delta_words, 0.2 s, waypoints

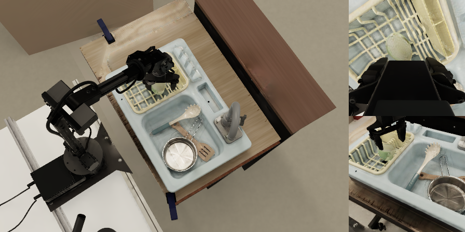R -37 920 378, 0 100 -2, 100 0 2, 56. Camera 1031, 0 96 30, 100 0 0

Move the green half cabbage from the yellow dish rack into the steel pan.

R left 10 down 4 away 5 tipaway 1 ccw 1
